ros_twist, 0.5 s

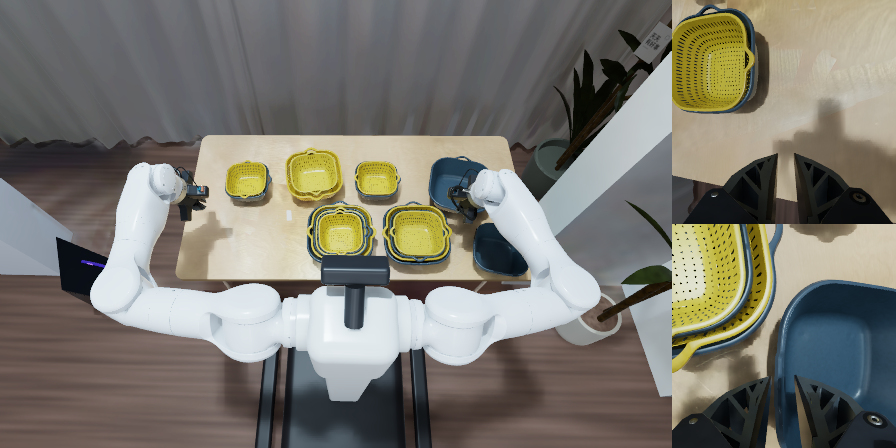R 465 -364 120, 32 11 -94, 94 -18 30, 17. L 442 458 151, 29 -20 -94, -96 -6 -28, 12. Camera -193 31 1240, 46 0 -89, 1 -100 0

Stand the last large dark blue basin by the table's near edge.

right_twist: {linear: {x: -0.007, y: -0.023, z: 0.000}, angular: {x: 0.00, y: 0.00, z: -0.02}}
right_gripper: {position: 0.018}
left_twist: {linear: {x: 0.008, y: 0.024, z: 0.001}, angular: {x: 0.01, y: 0.00, z: 0.02}}
left_gripper: {position: 0.011}
